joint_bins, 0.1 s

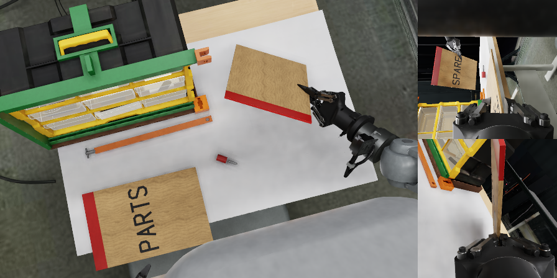R joints -78 23 -12 89 -4 19 23, 413 -305 124, 81 43 -40, 57 -41 71, 4. L joints 67 -47 66 -54 43 20 -80, 88 166 13, 67 -73 -16, -10 13 -99, 26. Camera 120 1 1197, 20 -5 -98, -25 -97 0

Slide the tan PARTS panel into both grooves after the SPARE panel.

132 128 127 126 129 131 125 0 129 128 125 130 128 126 128 79
